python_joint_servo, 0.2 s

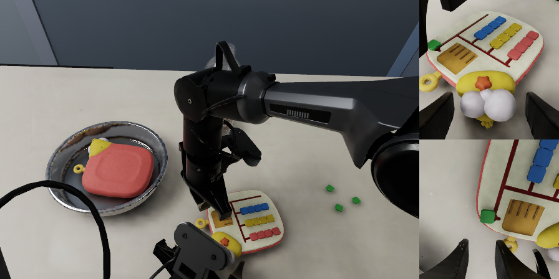R joints 50 126 -94 7 69 105, 279 8 46, -4 2 -100, -88 -47 2, 23. L joints -78 119 -32 -53 -49 7, 183 -29 27, 69 -48 -54, -57 -82 1, 68. Camera 0 7 509, 68 -2 -73, 3 -100 4
right.servo_j([0.877, 2.203, -1.638, 0.120, 1.197, 1.839])
right.gripper.move(0.023)
left.servo_j([-1.354, 2.069, -0.567, -0.926, -0.862, 0.115])
left.gripper.move(0.068)

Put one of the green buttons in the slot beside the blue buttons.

right.gripper.move(0.024)
left.servo_j([-1.286, 2.100, -0.505, -0.689, -0.939, 0.010])
left.gripper.move(0.067)
